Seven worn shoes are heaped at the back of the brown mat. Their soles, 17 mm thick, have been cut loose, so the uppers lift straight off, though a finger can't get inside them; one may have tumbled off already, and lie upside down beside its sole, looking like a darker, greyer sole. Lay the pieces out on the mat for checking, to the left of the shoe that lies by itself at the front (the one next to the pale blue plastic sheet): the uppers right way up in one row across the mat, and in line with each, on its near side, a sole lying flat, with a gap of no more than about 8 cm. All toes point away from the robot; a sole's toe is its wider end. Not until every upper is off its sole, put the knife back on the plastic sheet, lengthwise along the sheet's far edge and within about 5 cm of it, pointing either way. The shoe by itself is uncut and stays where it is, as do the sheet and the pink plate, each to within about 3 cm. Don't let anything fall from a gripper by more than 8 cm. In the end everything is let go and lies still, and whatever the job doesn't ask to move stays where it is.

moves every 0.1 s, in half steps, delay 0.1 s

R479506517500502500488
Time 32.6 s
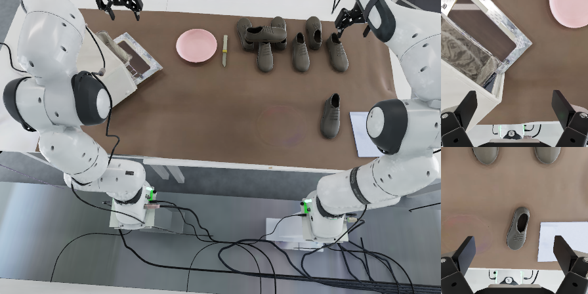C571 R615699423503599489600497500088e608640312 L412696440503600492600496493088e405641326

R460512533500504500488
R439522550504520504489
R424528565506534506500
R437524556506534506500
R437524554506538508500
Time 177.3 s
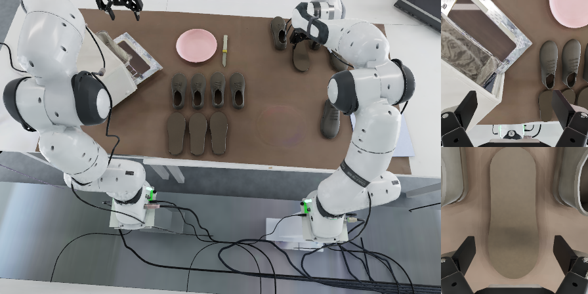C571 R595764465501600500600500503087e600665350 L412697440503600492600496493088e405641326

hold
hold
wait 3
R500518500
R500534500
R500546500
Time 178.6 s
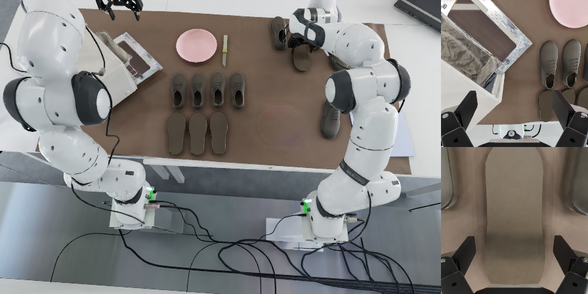C571 R595773466501600499600500503087e600668353 L412697440503600492600496493088e405641326

R500522498
R500524498
R500522496
R500516496
R500510496
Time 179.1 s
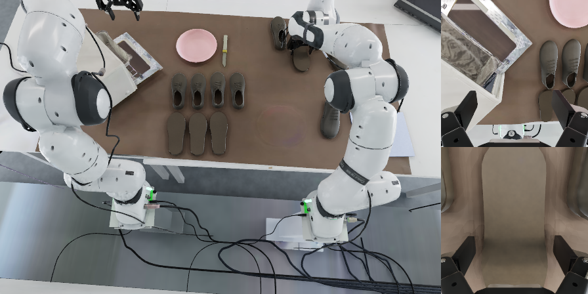C571 R595776466501600499600499503087e600669354 L412697440503600492600496493088e405641326

R500506494
R500506494
R500506494
R500504494
R499502492
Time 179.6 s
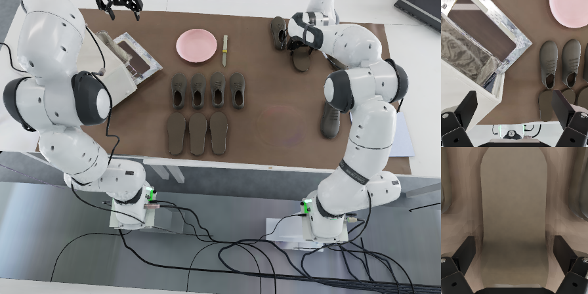C571 R595777466500600500600500503087e600670354 L412697440503600492600496493088e405641326

R500498494
R500496494
R500492494
R500492496
R500494496
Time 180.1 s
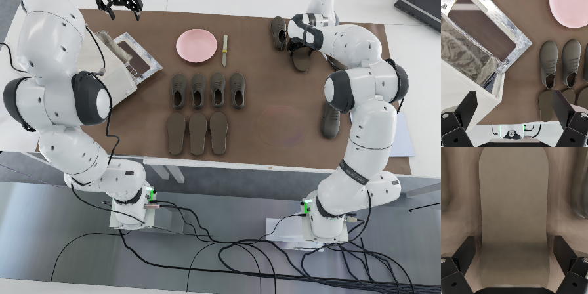C571 R595777466500600500600500503087e600669353 L412697440503600492600496493088e405641326

hold
hold
hold
hold
hold
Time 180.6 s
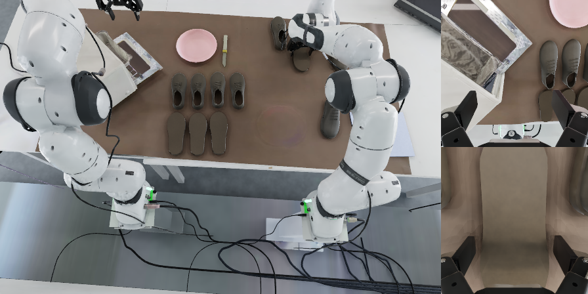C571 R595776465500600500600500503087e600668353 L412697440503600492600496493088e405641326

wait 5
R500502502500498500460
R500500502500498500460
R500500502500498500460
R500500502500498500460
R500452502500498500460
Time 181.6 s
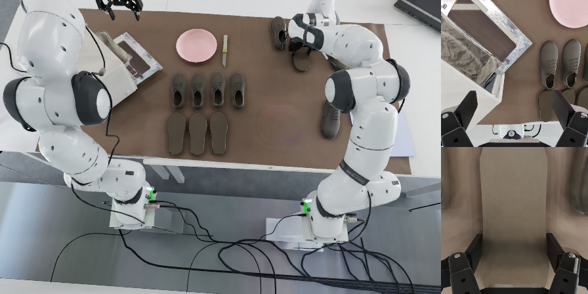C571 R595776465500600500600500503072e600668352 L412697440503600492600496493088e405641326

R500404502500498500460
R500406502
R502422500
R504456500
R504484500
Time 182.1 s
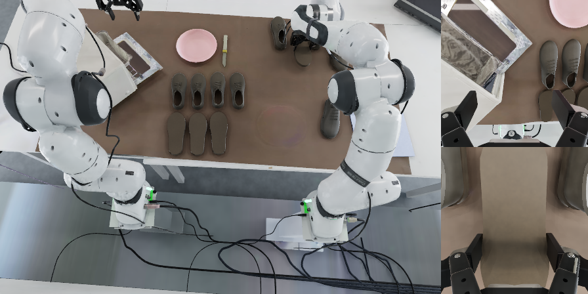C571 R594765466499600501600501503072e601665350 L412697440503600492600496493088e405641326

R504496500
R504496502
R504496504
R504496506
R504496506
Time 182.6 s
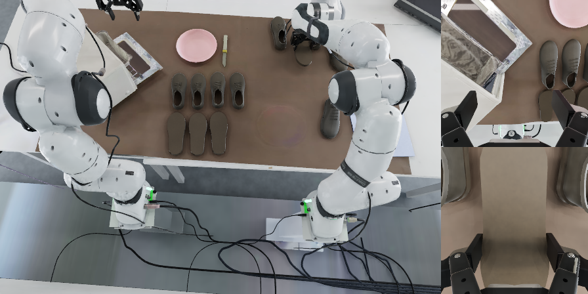C571 R594765465499600500600501504072e601665350 L412697440503600492600496493088e405641326

R504498506
R504502504
R504504504
R504504502
hold
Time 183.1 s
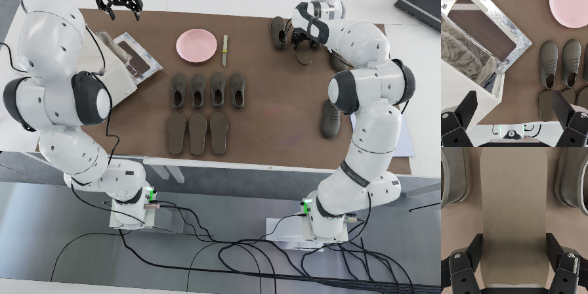C571 R595764465500600500600500504072e600665350 L412697440503600492600496493088e405641326

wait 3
R487478479
R471460458
R458456439500484500490
R451458419500470498490
R452470407500458498490
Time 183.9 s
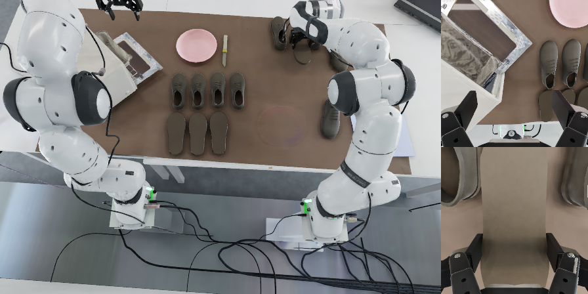C571 R590760463500600500599500510072e600662347 L412697440503600492600496493088e405641326

R456484405500450500490
R458492408500448500490
R462498412502446500490
R462500414502446500490
R461500416502444500490
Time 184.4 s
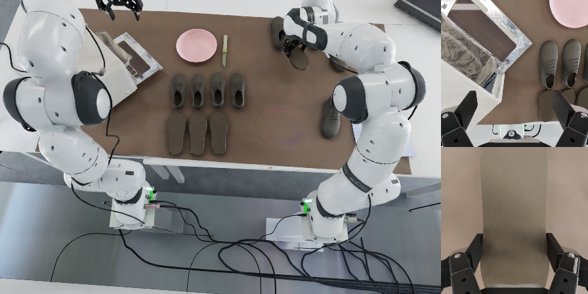C571 R581758451500600498590501543072e599655339 L412697440503600492600496493088e405641326

R461498416504444500490
R461496416504444500490
R463496416504444500490
R462496414504444500490
R465496416504444500490
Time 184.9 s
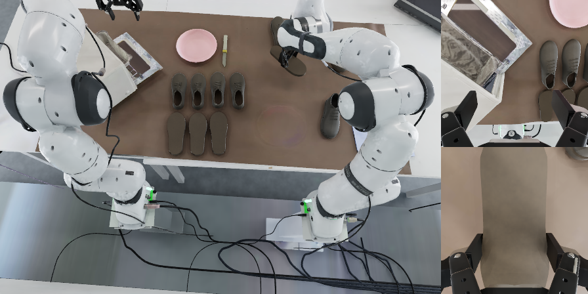C571 R573759440500600498569502572072e599650332 L412697440503600492600496493088e405641326

R465496416504444500490
R465496418504444500490
R465496418504444500490
R467496418504444500490
R467496418506446500490
